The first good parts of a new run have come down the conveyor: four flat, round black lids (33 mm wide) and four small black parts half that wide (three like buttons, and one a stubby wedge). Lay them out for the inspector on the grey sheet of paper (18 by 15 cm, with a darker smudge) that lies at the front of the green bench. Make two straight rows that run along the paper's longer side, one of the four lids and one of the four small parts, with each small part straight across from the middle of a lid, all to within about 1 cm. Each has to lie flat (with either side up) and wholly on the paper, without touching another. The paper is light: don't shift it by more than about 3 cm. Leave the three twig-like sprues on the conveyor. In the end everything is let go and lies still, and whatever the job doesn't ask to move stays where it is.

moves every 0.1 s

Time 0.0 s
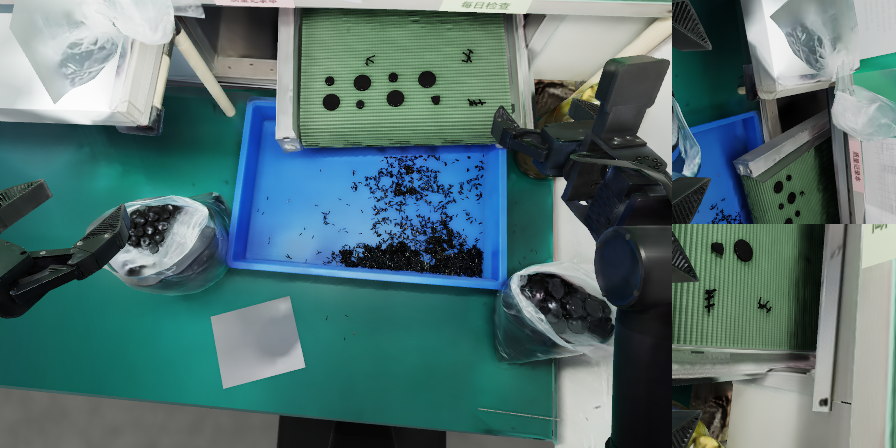C578 R569638327496561579600499505103e568594192 L420603285523560576595502470103e425560154

R500500494e500499494
R499499479500501498500e499495479
R498496459499501497500e497490459
R495492442499501496500e496482444
R496486435499502496500e496474436
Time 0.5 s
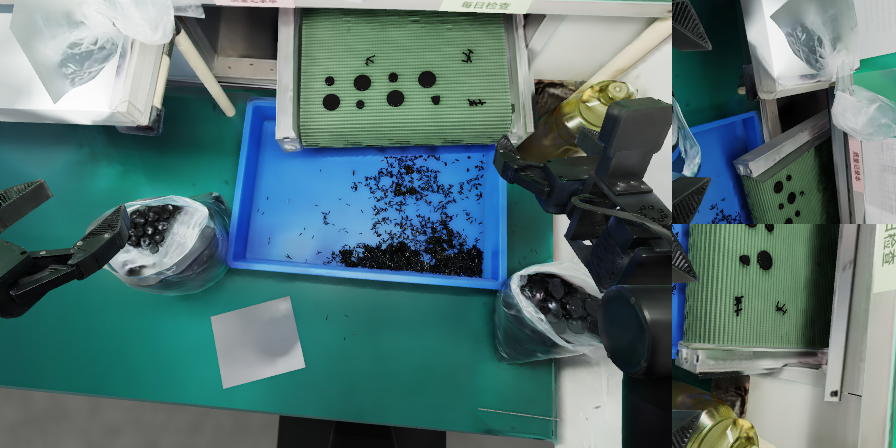C578 R568634311501561579600494503103e567589177 L420603285523560576595502470103e425560154

R494481434498501497500e496467437
R496477441498501497500e496465445
R498478454499502497500e497468456
R498485471e498478473
R498494487e500490489
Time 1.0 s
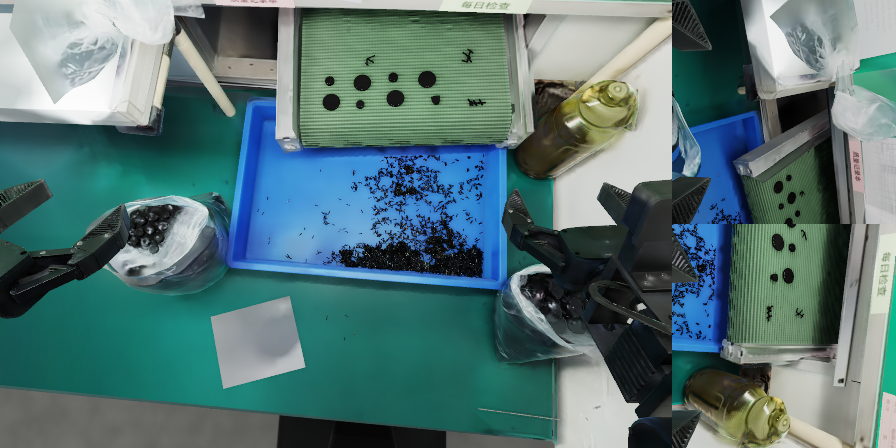C578 R567625289505562578600490501103e565576156 L420603285523560576595502470103e425560154

R500499496
hold
hold
hold
L509503505500498500460
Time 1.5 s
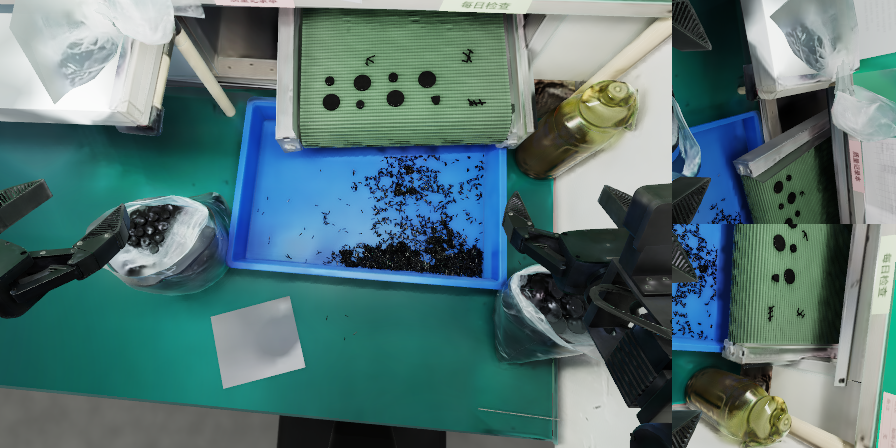C578 R567625289505562578600490501103e565575155 L420604286522561576596502471101e425561155

L518506509499495500460
L540510520500492499460e494515513
L555513528500489499461e494528524
L570518531499490497476
L573516536501489497485
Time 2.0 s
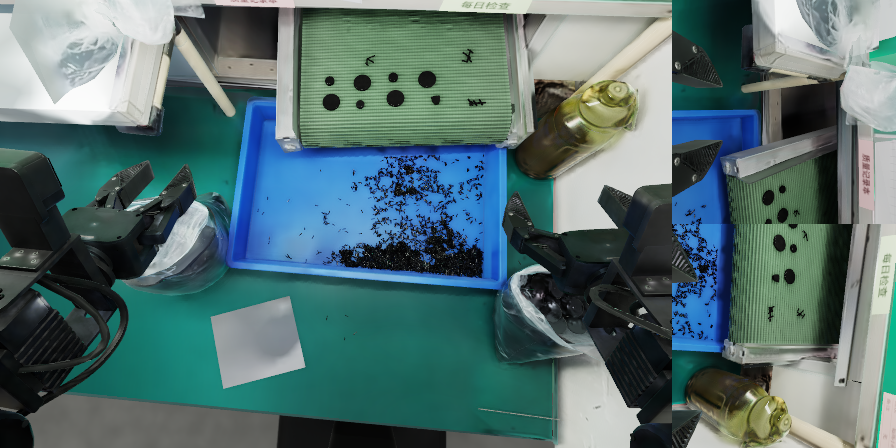C578 R567625289505562578600490501103e565575155 L440613296505563577600503491047e427573166

L574516539501488497495
L575519539501489497500e536543553
L574521540501489497500e537533552
L570526538500490497500
L567528539500490497500
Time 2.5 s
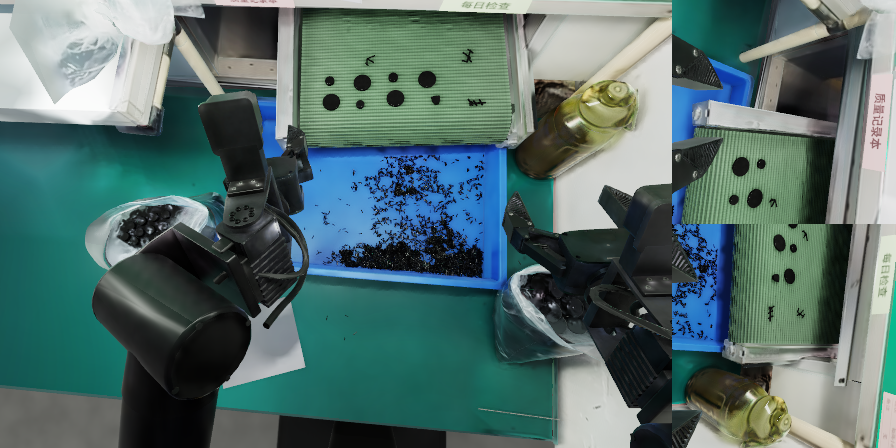C578 R567625289505562578600490501103e565575155 L472626313488564576599501515044e446592189

L563532539500490498500
L549533536500493500500e505513559
L539532532500496500500e503508552
L521523523
L512516515
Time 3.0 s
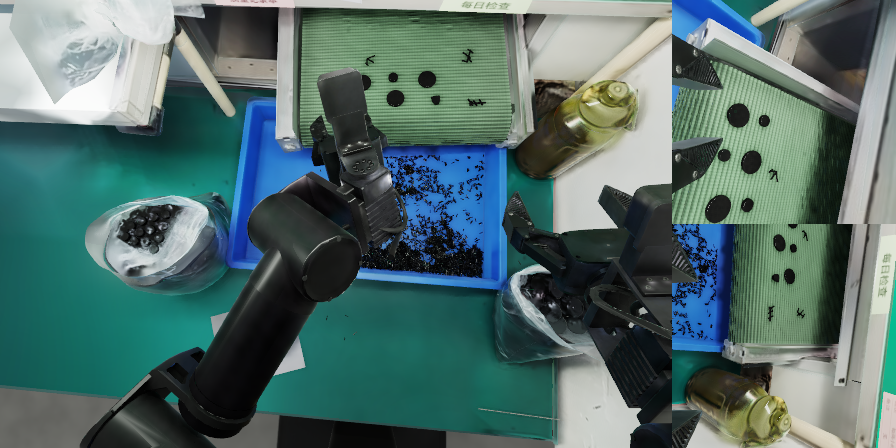C578 R567625289505562578600490501103e565575155 L491641326481565574597500525044e451596211

L505507507
L503502503e495501508
L501499502e493501507
L499499502
hold
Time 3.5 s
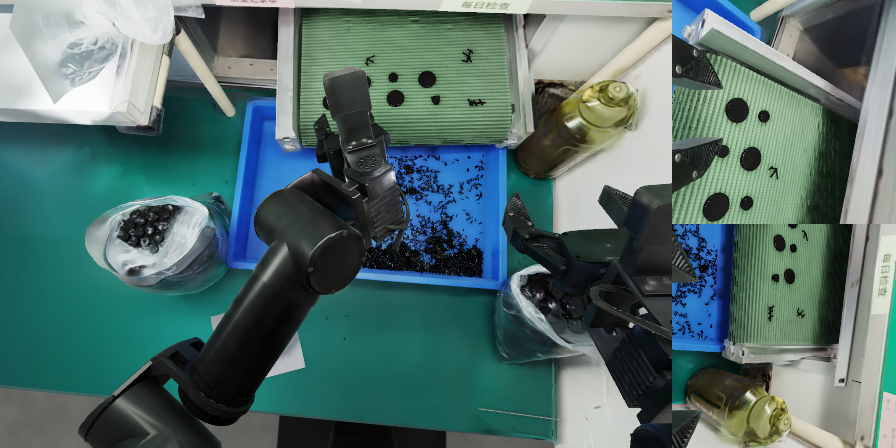C578 R567625289505562578600490501103e565575155 L492642327481565574597500525044e450597215

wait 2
L497502508500498500500
L495504515500496500500
L492506523501494500500
L491507527501494500500e498498532
L491509525500495500500e494498533
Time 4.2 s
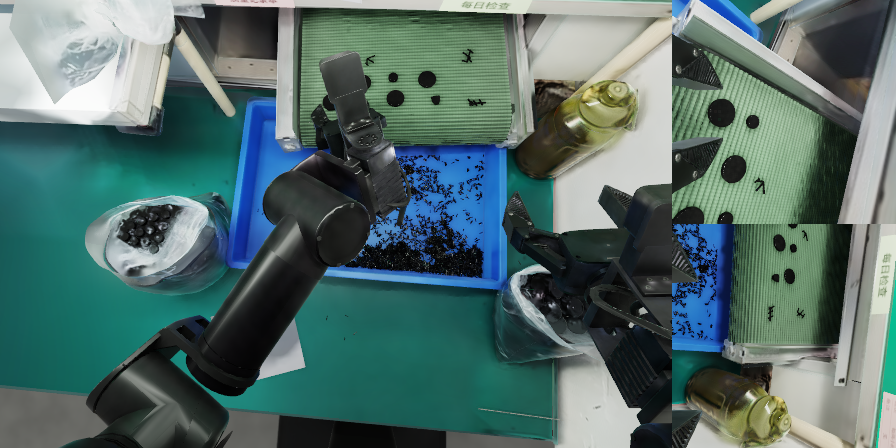C578 R567625289505562578600490501103e565575155 L489646335476565572595499532044e452596222

L491506525501497502500
L494507518
L496508512
L497507507e489498516
L498505503e486498517
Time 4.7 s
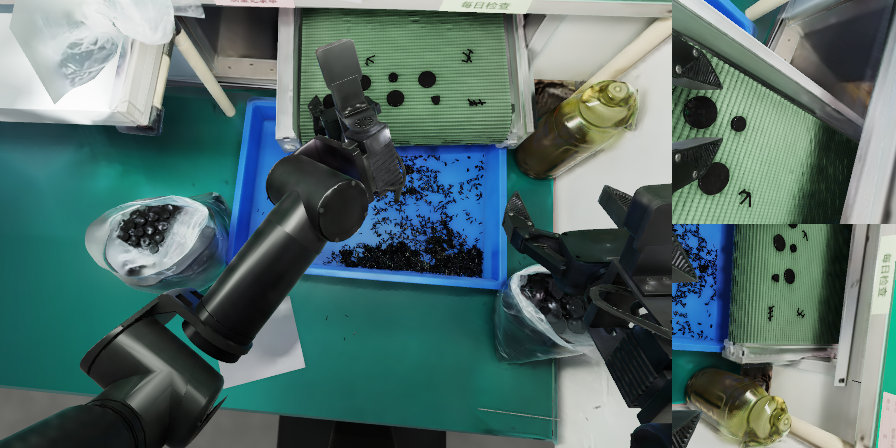C578 R567625289505562578600490501103e565575155 L487650342474565572594500535044e450595230

L497501504
L498501502
L500501500500499500480
L500501500500499500480e494498507
L500500500500500500485e493498507
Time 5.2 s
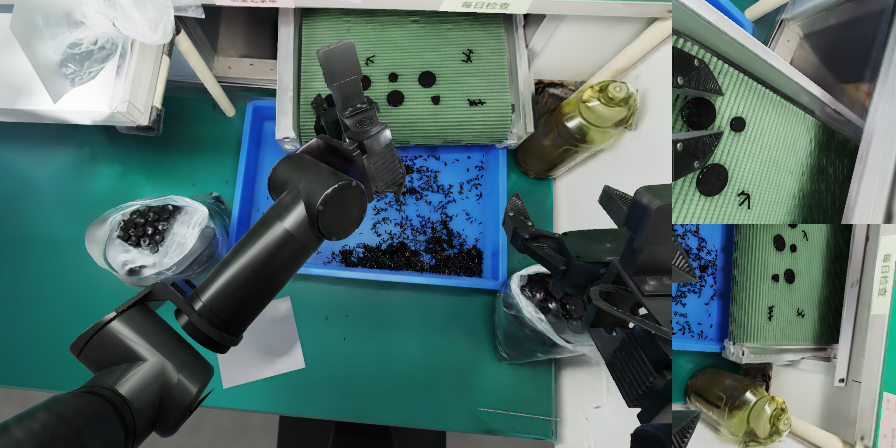C578 R567625289505562578600490501103e565575155 L487651342473564572594500535031e447595233

L498499502500501501493
L500500500500500500493
L500500500500499499493
L500501499
hold
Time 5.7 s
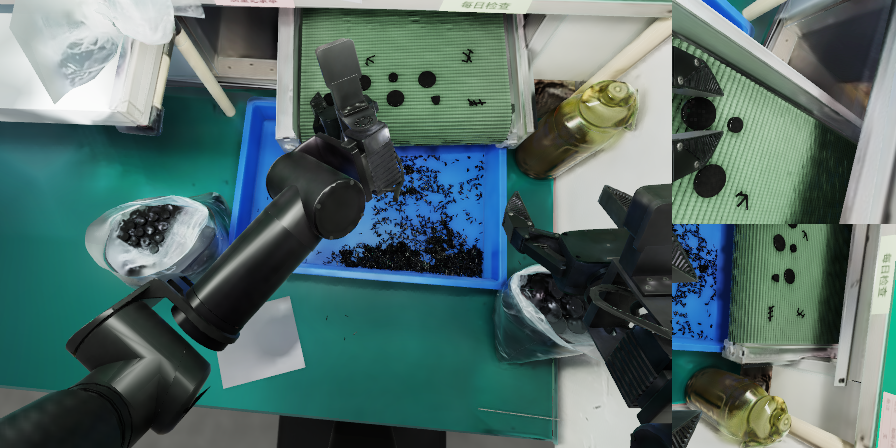C578 R567625289505562578600490501103e565575155 L487651342473564572594500535031e447595233

hold
hold
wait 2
L500493500500500500487
L500485499
L500474488500503500490
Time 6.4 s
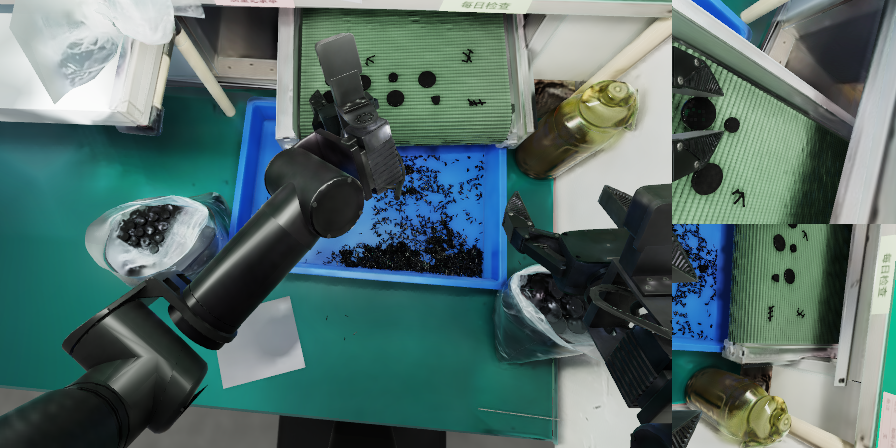C578 R567625289505562578600490501103e565575155 L487646341474564572594500534031e443594232

L498469476500506500490e469501490
L492483454500512500490e449500472
L488497439500518500490
L481514428497520501490
L476518428497521501490
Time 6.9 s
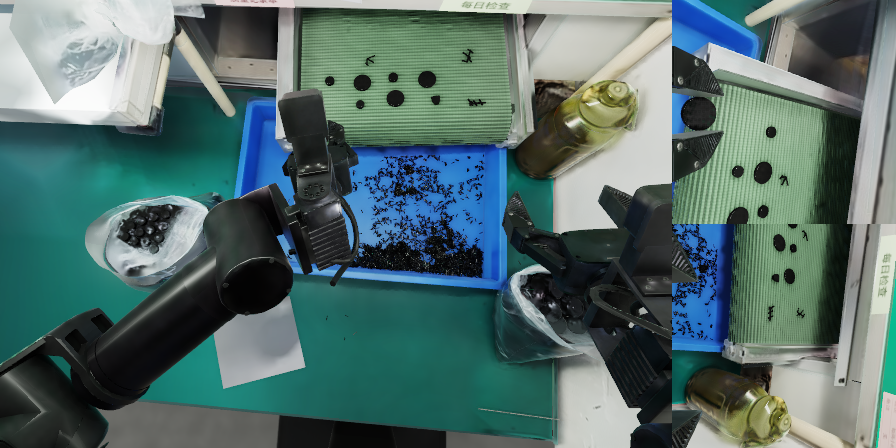C578 R567625289505562578600490501103e565575155 L483641317494564576600498509031e418590219

L471520430498521501490e432465451
L468521431498520502490e437456456
L465524430497519502490
L464524432497520503490
L463525432497520503490
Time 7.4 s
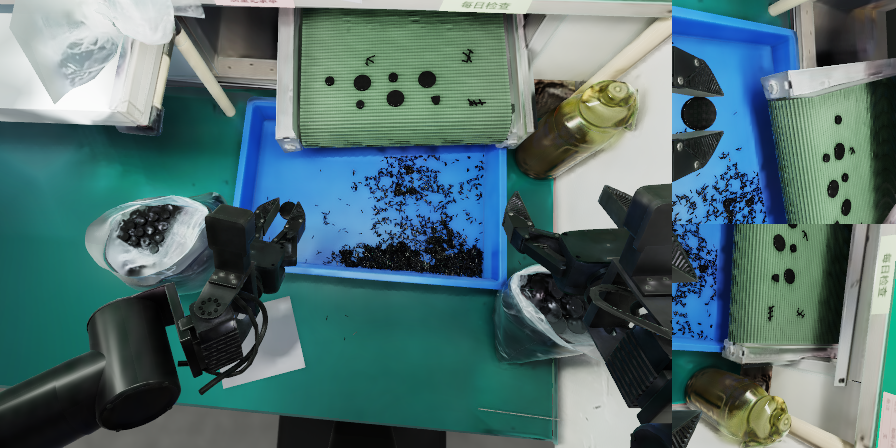C578 R567625289505562578600490501103e565575155 L468649287521565573596499473031e388568204

L463525432497520503490e464447492
L462527431497521503490e474454495
L462527432497520503490
L461528433497519503490
L462527435497519502490
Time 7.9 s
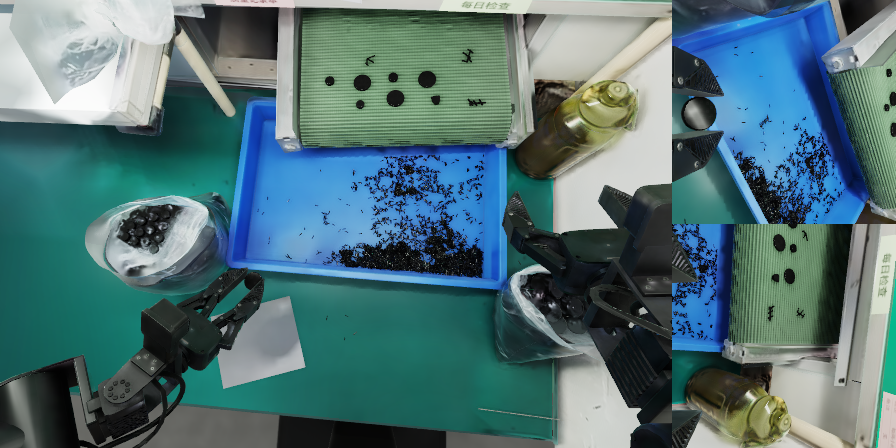C578 R567625289505562578600490501103e565575155 L451660257544566561581500441031e377550203

L462529436497519502490
L463529437498519502490
L466529443498517502490
L470529449498514502490e512515477
L477526462500511502490e515519477
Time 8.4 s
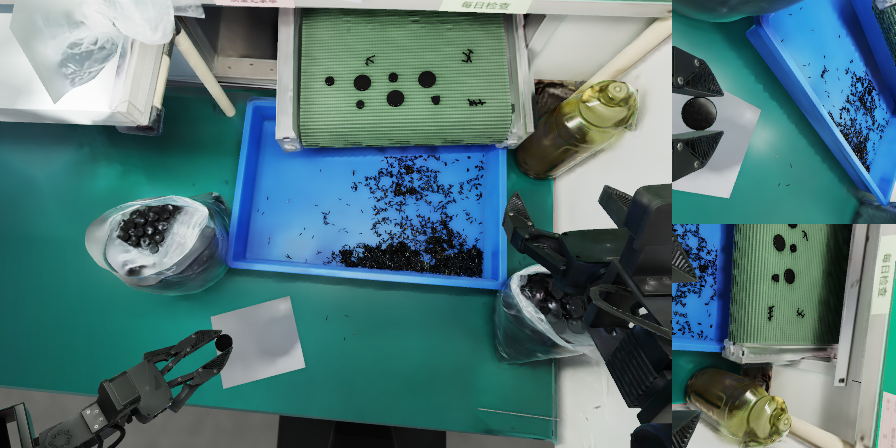C578 R567625289505562578600490501103e565575155 L435673229559568543559500419031e379552198

L481524469500507502490
L489519481500504501490
L494514490500503500490
L499507496
L500503499
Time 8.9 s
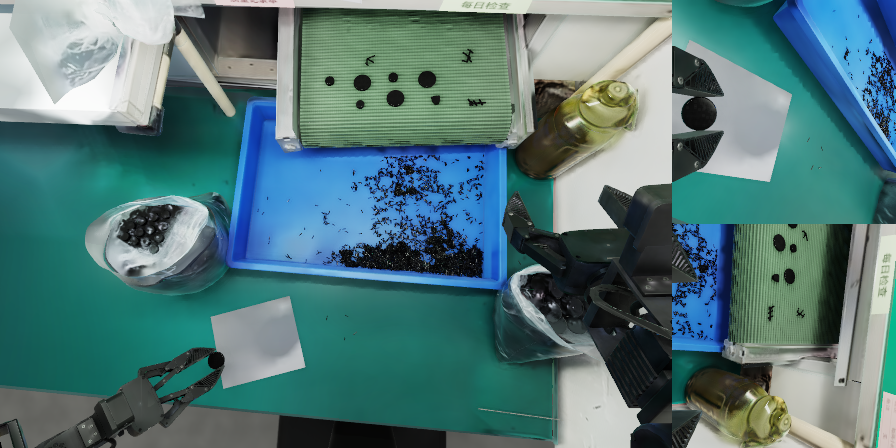C578 R567625289505562578600490501103e565575155 L430680222561569539554500416031e384559193

L502500500
L502500499
L502500499
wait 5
L501505497
L503510495
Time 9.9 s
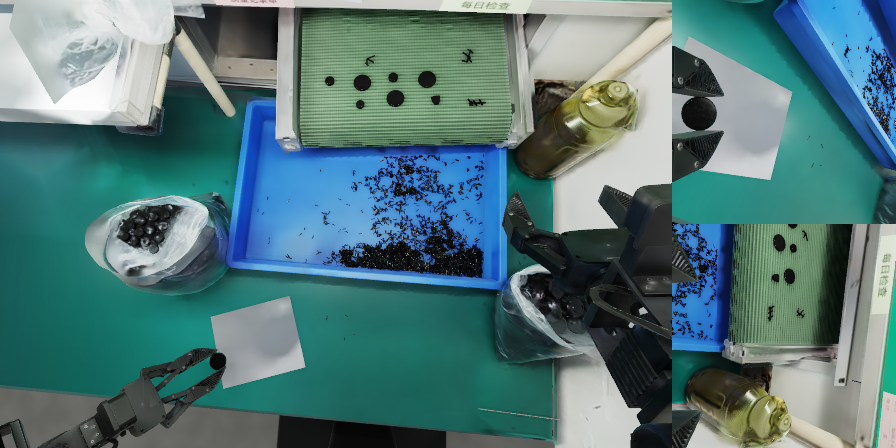C578 R567625289505562578600490501103e565575155 L431681221561569539553500415031e386560192

L505519494
L505526495
L504526498
L503522502
L501515504
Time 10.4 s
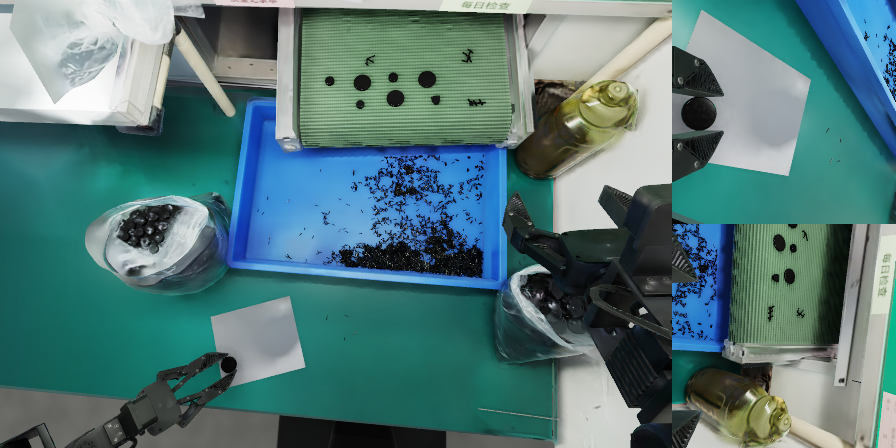C578 R567625289505562578600490501103e565575155 L433692218562569538553500415031e396572191

L501510504
L500506502500499500514
L500503501500499500512
L499501501500500500509
hold
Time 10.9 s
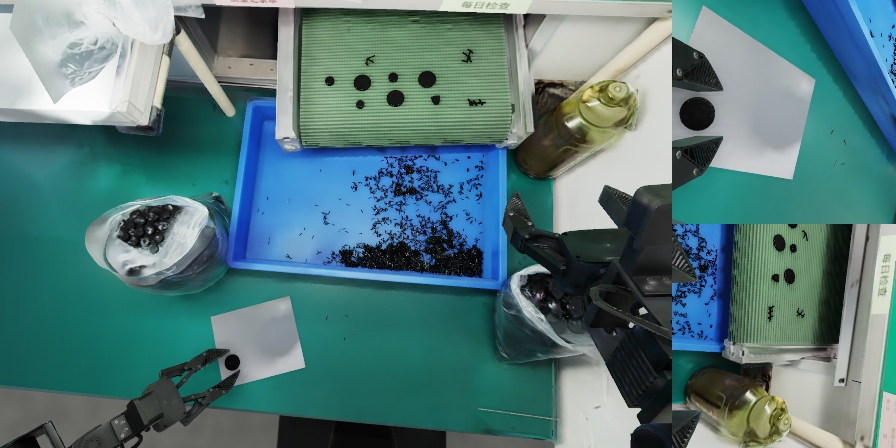C578 R567625289505562578600490501103e565575155 L433694219561569538553500415041e398575192

hold
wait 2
L500490501
L500481502
L506463510500497500500
L513451520500495499500
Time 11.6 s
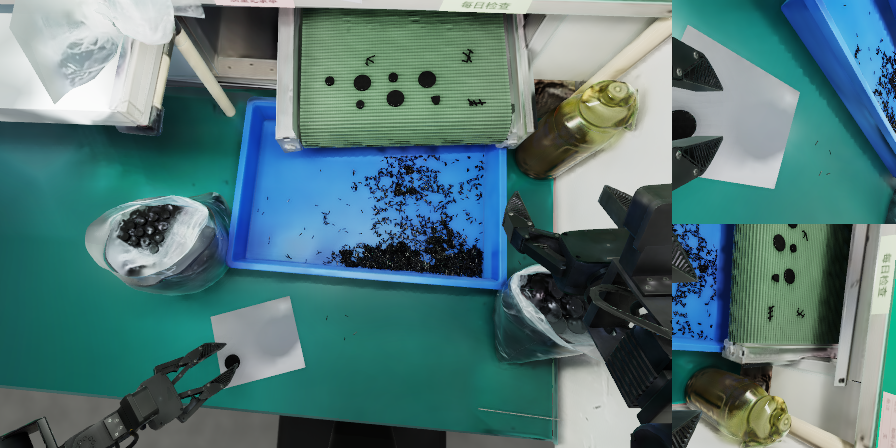C578 R567625289505562578600490501103e565575155 L435685224559569542557501418041e389565191

L528448532500493497500
L534456541500492498500
L540463548501491497500
L540467553502491497500e494490504
L541470556502490498500e501500498
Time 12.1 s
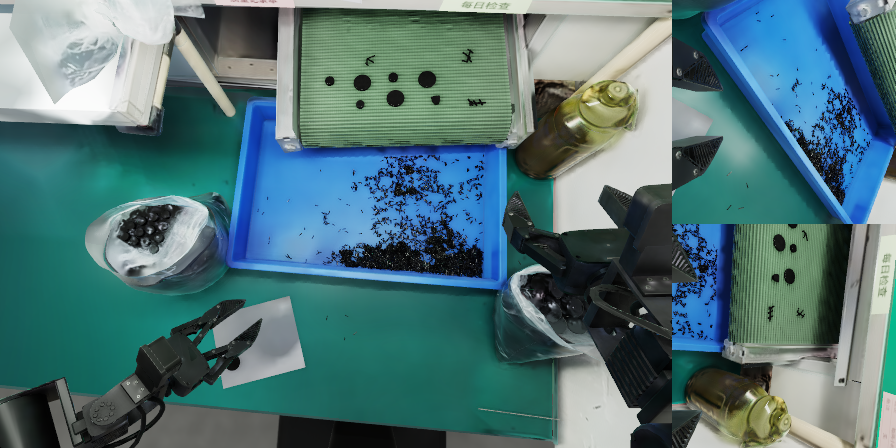C578 R567625289505562578600490501103e565575155 L452667248553567552570500428041e379552197

L541471558502489498500
L542472559502489497500
L541472564504489497500
L541473567504490497500
L540475569504490498500
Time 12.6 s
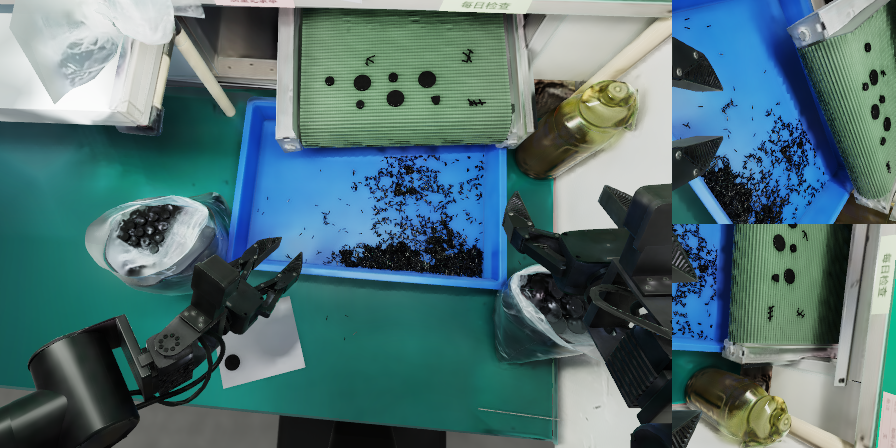C578 R567625289505562578600490501103e565575155 L471656275543565562582500443041e386563197

L539475572504490498500e538549502
L539475572504490497500e546551508
L536476574504490497500
L534479575504491497500
L531482576504493498500
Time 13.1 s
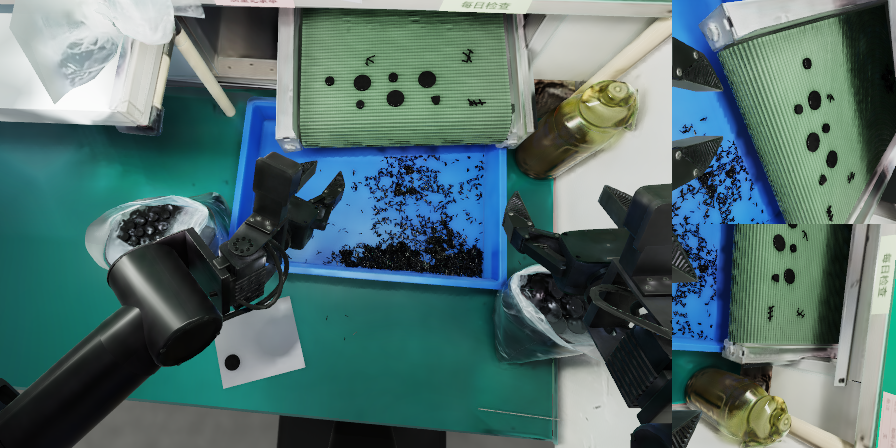C578 R567625289505562578600490501103e565575155 L488649308534562570590500456041e407585205

L529484576503493498500
L524486570503494499500e548523542
L520488562503496499500e542515538
L512493544501497499500
L507494531
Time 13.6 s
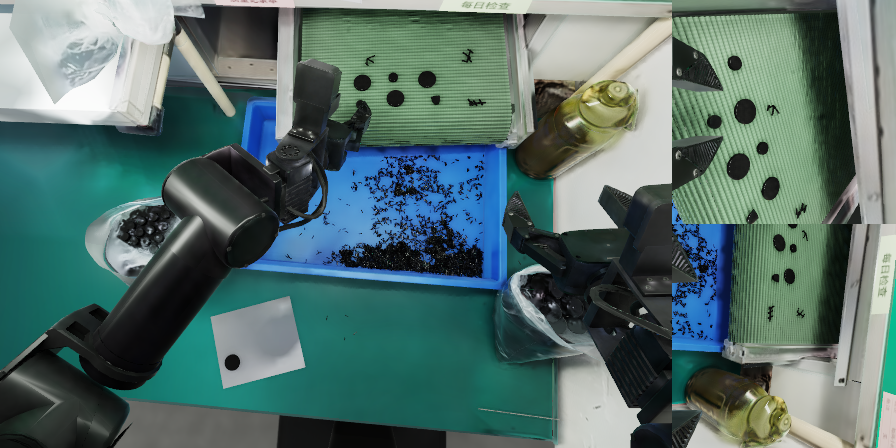C578 R567625289505562578600490501103e565575155 L497645336530560574593500463041e426594222

L503497516
L501498506
hold
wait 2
L502501507
L505502514501501500500
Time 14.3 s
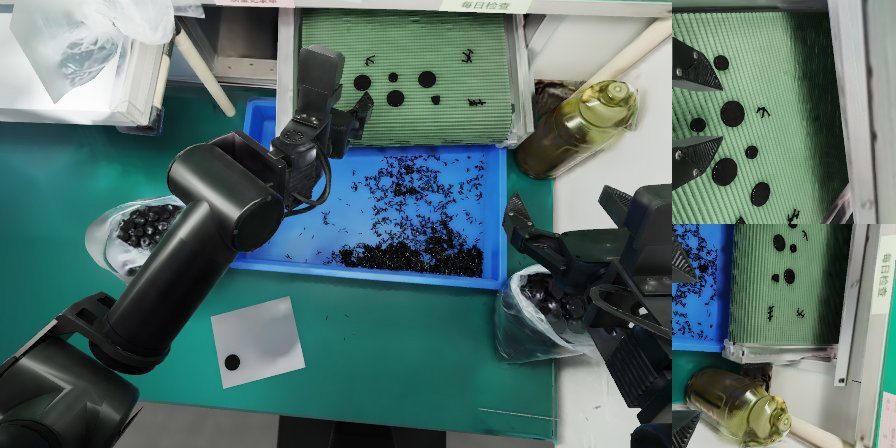C578 R567625289505562578600490501103e565575155 L499645340530560574593500463041e428594226

L508502521501502500500
L509504524501502500500
L508504524
L507506520501501500500
L505507514e502496516
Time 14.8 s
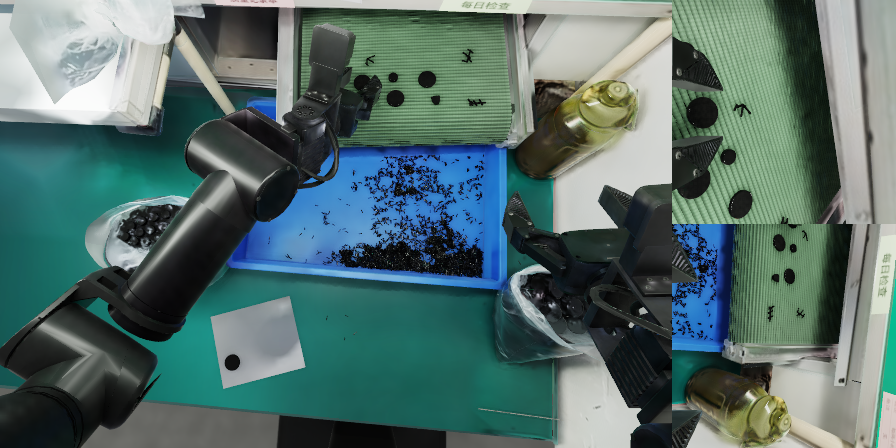C578 R567625289505562578600490501103e565575155 L503648349532559574592500460041e432593234

L503507511e499496514
L500506507
L499504504
L499503501
hold
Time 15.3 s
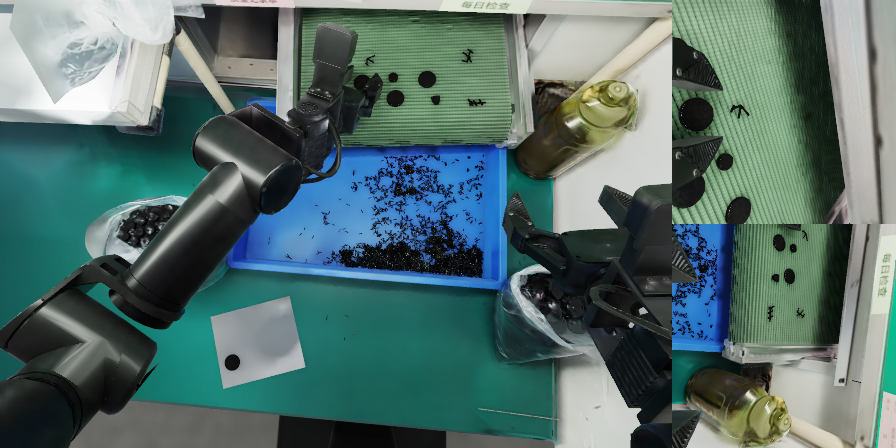C578 R567625289505562578600490501103e565575155 L503651351532559574592500460041e432592238

L500500500500500500483
L500500500500500500483e496498503
L500500500500501500486e496498503
L498501501501501501493
L499501501500500500493
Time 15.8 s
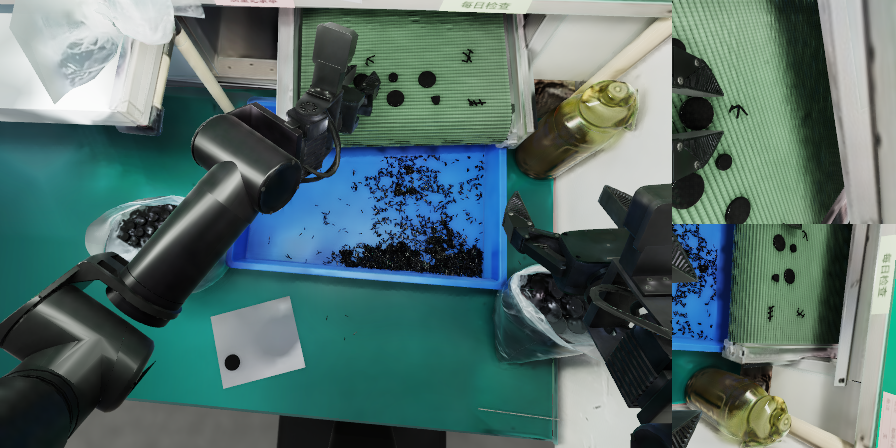C578 R567625289505562578600490501103e565575155 L503651352532559574592500460031e432592238

L500501499500500500493
hold
hold
hold
hold
L500492499500500500487
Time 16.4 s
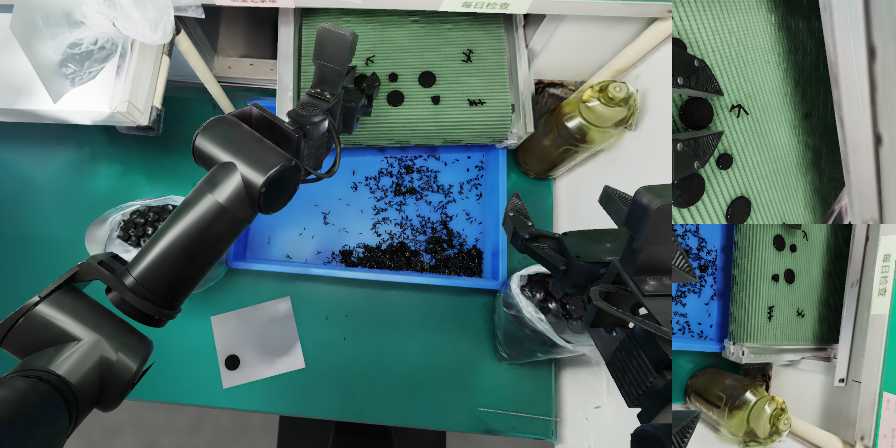C578 R567625289505562578600490501103e565575155 L503650351532559574591500460031e431592237

L500483499
L495473485
L489469470500502500490
L479484448499505500490
L471496436499506500490
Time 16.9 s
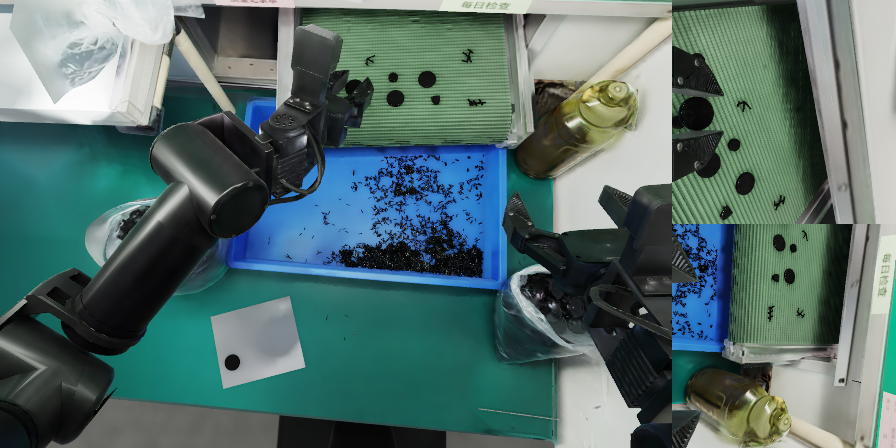C578 R567625289505562578600490501103e565575155 L498639338536558573590500456031e419590228

L467511426498507501490
L468515426498508502490
L467520426498509502490
L467520427498509502490e459464450
L465524426497509502490e464460454
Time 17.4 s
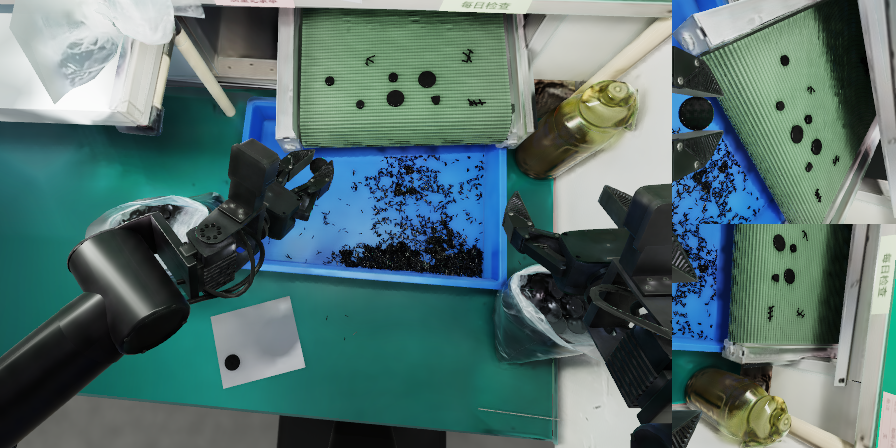C578 R567625289505562578600490501103e565575155 L483644304546559567582500443031e396576206

L466525425497508502490
L465528426497509503490
L466529425496510502490
L465530427496510502490
L465531427497510503490e490472481
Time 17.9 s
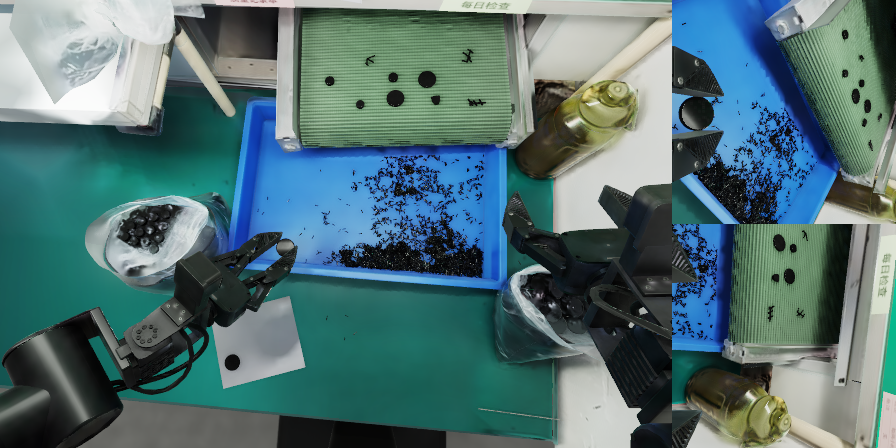C578 R567625289505562578600490501103e565575155 L467654271555560557572501430031e383558195

L465532429497509503490e497481479
L466532429497508502490
L467534432497508502490
L468536433497509502490
L472538441498508502490
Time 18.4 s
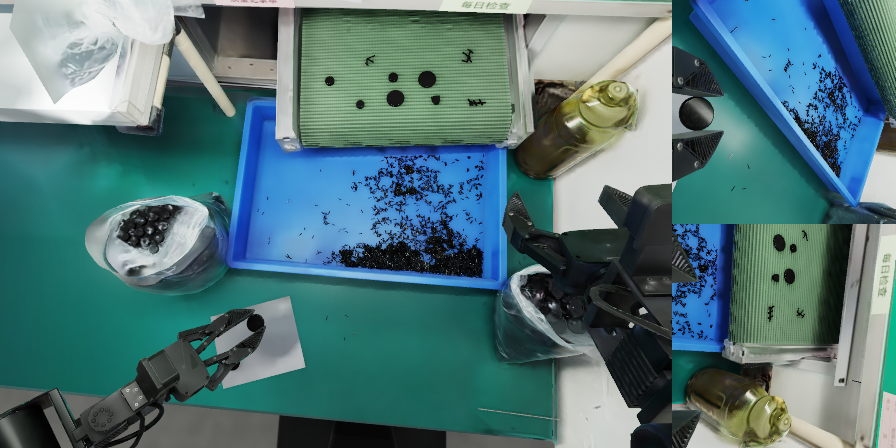C578 R567625289505562578600490501103e565575155 L451670238562563546559500419031e385555187

L474540449499506502490e525526483
L481540465500504501490e530534488
L486541475499502501490
L493535490
L497531497
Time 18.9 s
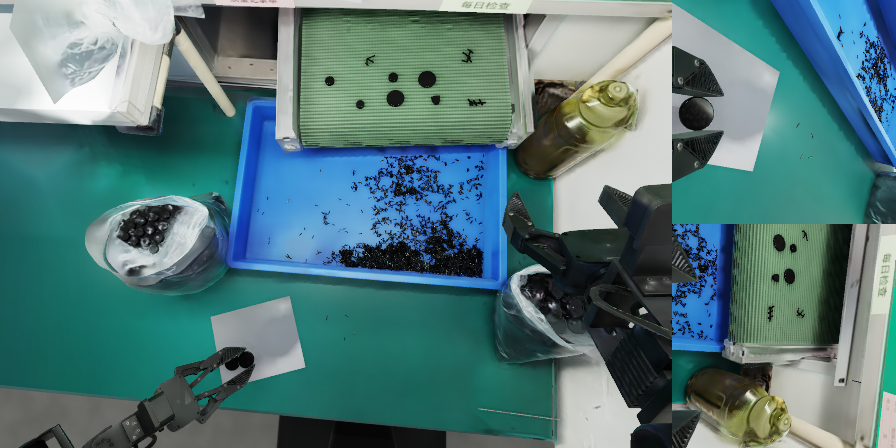C578 R567625289505562578600490501103e565575155 L443688221564565541554499416031e397570184

L500523502
L501517504
L502508505501501500514
L502504503501501500512
L502501502501500499509
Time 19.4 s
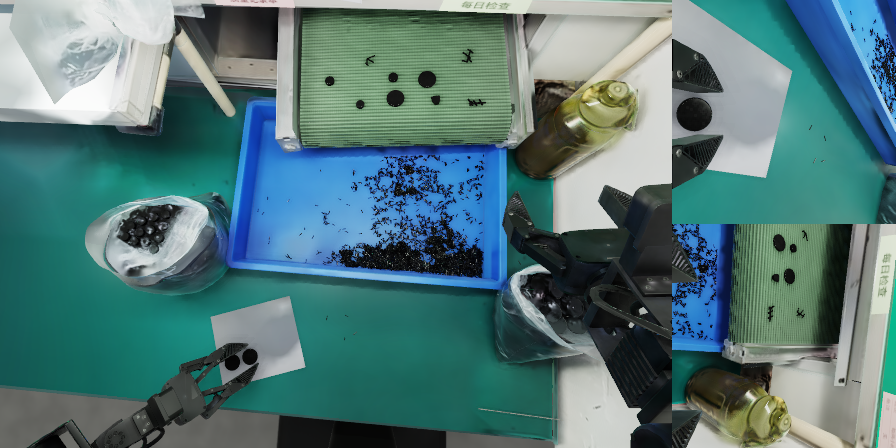C578 R567625289505562578600490501103e565575155 L443694222564564541554500416040e404578188

hold
L502501501
hold
Le499498498
Le499498497
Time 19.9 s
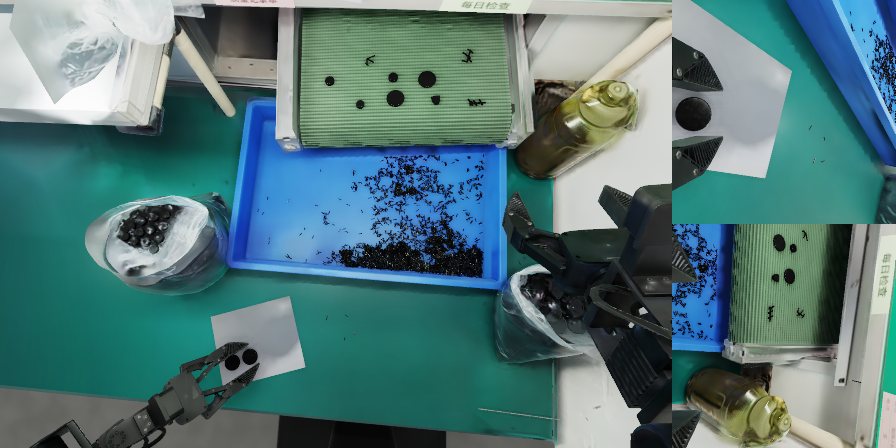C578 R567625289505562578600490501103e565575155 L443694222565564541554500416041e405579188

Le498497497
Le498497497
Le497497497
L500491501e486484490
L500482501e477473484
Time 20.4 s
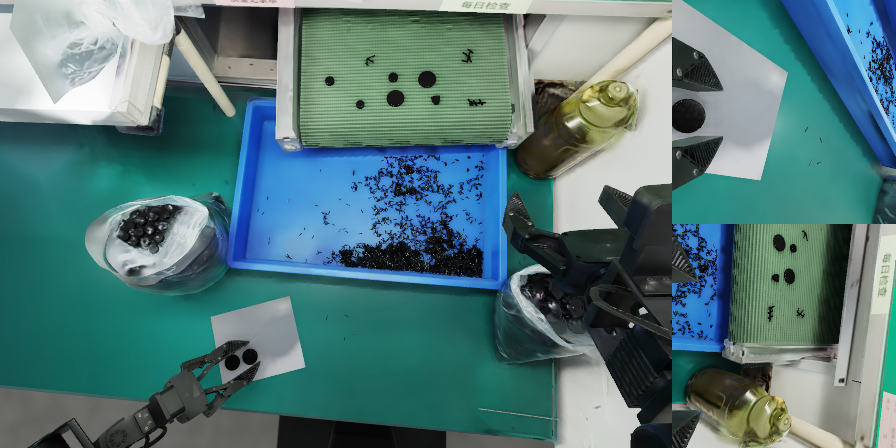C578 R567625289505562578600490501103e565575155 L444692223565564542554501416041e402576187

L505464507499499500500
L510453514499498500500
L523447528500496499500
L529453536499495499500
L535460545499494499500
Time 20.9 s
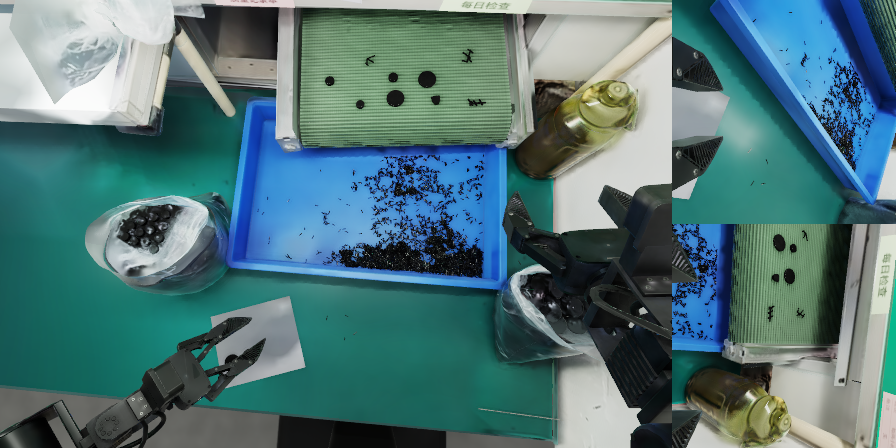C578 R567625289505562578600490501103e565575155 L452672238560565547561500421041e388557183

L535465550500494499500e495490497
L537468553501494499500e504502495
L536470557501492499500
L537471560501492499500
L538472563502493499500
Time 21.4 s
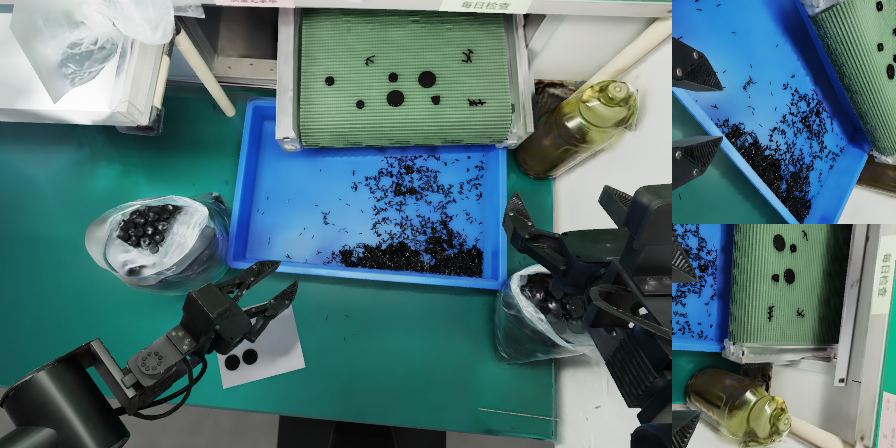C578 R567625289505562578600490501103e565575155 L469660264553566553570500429041e390561184

L539473564502493498500
L540474566502493498500
L540475567503494498500e538548520
L541475568503494498500e544549526
L541478568502494498500
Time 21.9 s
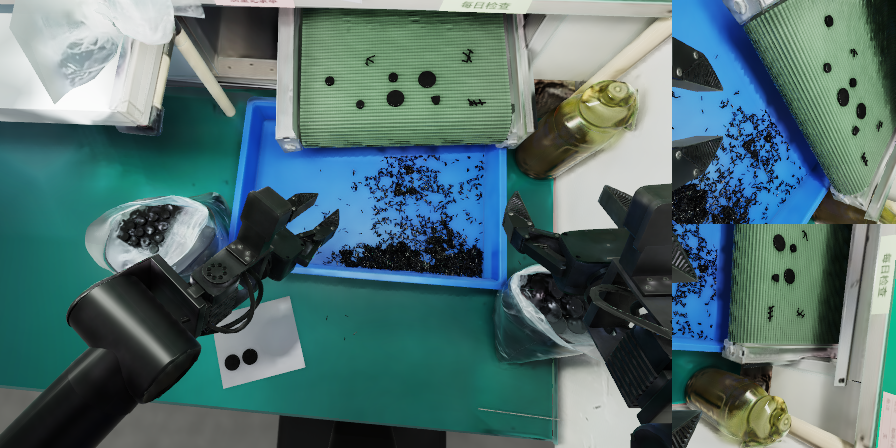C578 R567625289505562578600490501103e565575155 L487651293547566558578500437041e406581194

L541478569503494498500
L540481569503495499500
L541484567502496499500
L536486560502497499500
L531489552502497499500
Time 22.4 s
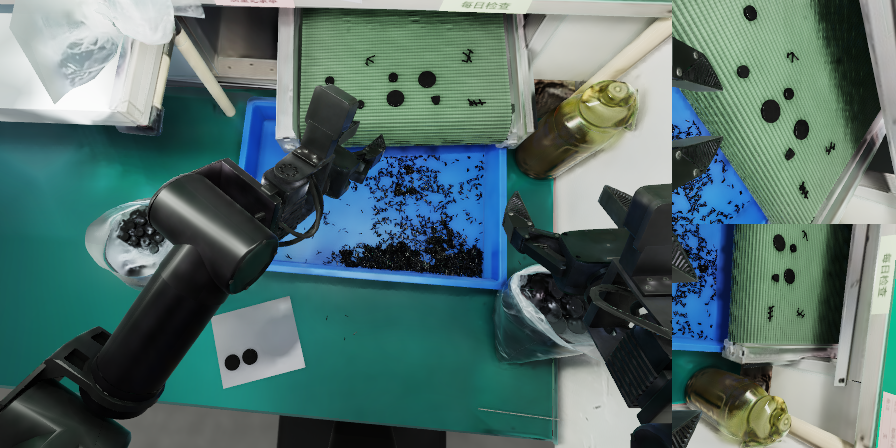C578 R567625289505562578600490501103e565575155 L506646323543565563583500444041e427594216

L521494537
L516495525
L507498512
L503499504
hold
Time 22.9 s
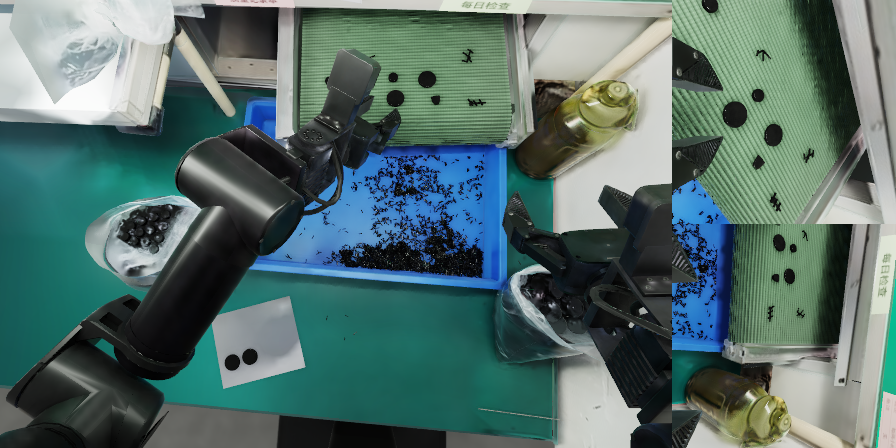C578 R567625289505562578600490501103e565575155 L511645331542564564583500445041e434595225

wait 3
L504501506
L508502512
L512502519
L514503522
L513505520e505495525
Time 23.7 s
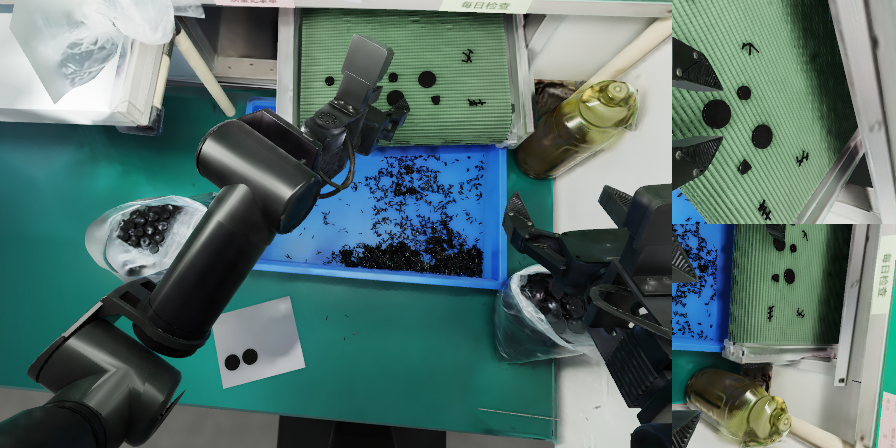C578 R567625289505562578600490501103e565575155 L516647338543565563583500445041e439595230

L511505518e501495524
L504507514
L503507510
L503506504
L502504502e494497509
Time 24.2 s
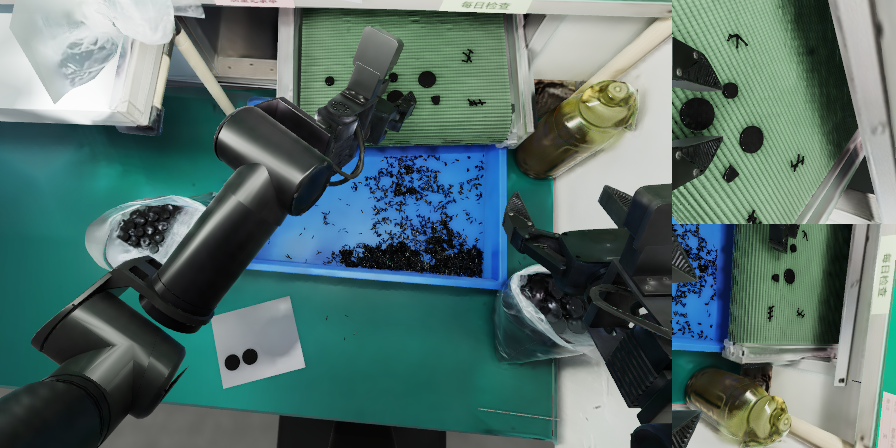C578 R567625289505562578600490501103e565575155 L519650342543564564583500445041e440594237

L501502501e491496509
L497502502
L498501502500500500483
L499501501500499500483
L499500500500499500487
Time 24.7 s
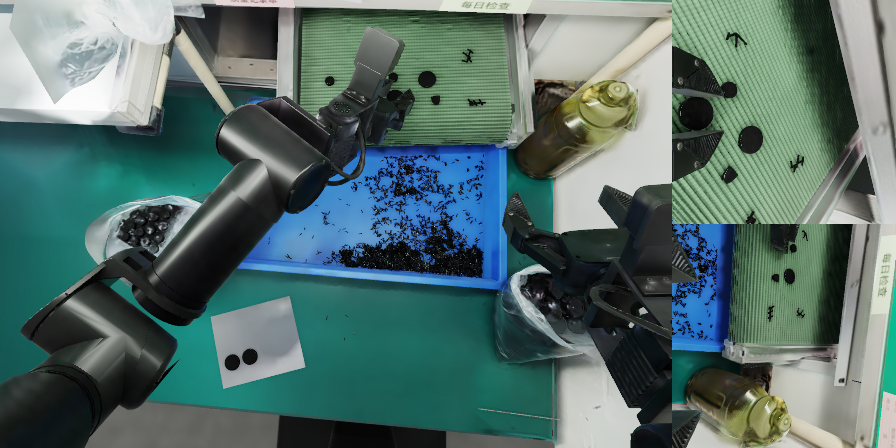C578 R567625289505562578600490501103e565575155 L519651343542564564583500445031e438593239

L499501500500500500494
L500501499500500500494
L499501500500500500493
hold
L500500500500500500504
L500500500
hold
L500492499500500500490
L499485499
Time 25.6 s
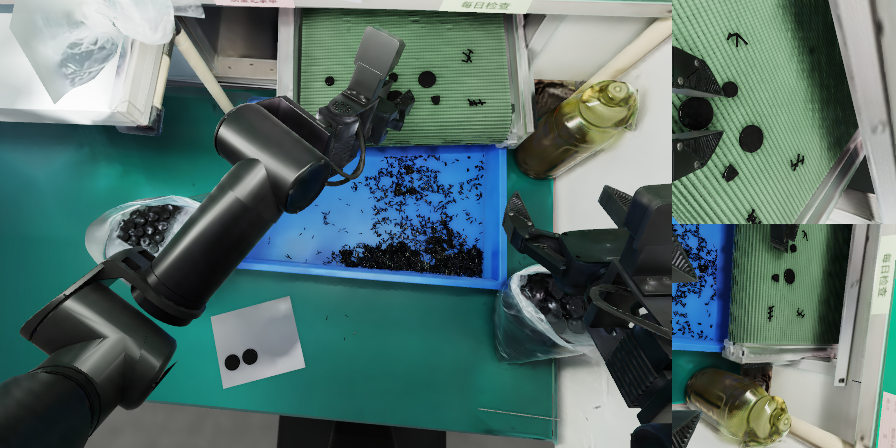C578 R567625289505562578600490501103e565575155 L519649342542565564583500445031e436593238

L492474488
L485468476500501500490
L475481456500504500490e459499470
L468494443501505500490e448495458
L461511433499506501490
